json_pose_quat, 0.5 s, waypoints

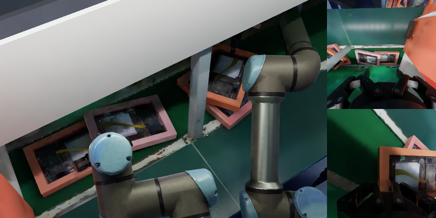R 732 -504 89, -18 21 -96, -58 77 28, 35. L 370 273 439, 50 -2 -87, 3 100 -1, 88. Camera -82 351 1275, 48 -29 -83, -51 -86 0
{"right": {"position": [0.732, -0.504, 0.089], "rotation": [0.053, 0.316, -0.938, -0.130], "gripper": 0.035}, "left": {"position": [0.370, 0.273, 0.439], "rotation": [0.259, 0.011, 0.966, -0.010], "gripper": 0.088}}

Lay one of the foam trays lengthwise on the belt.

{"right": {"position": [0.732, -0.506, 0.107], "rotation": [0.044, 0.316, -0.940, -0.123], "gripper": 0.000}}
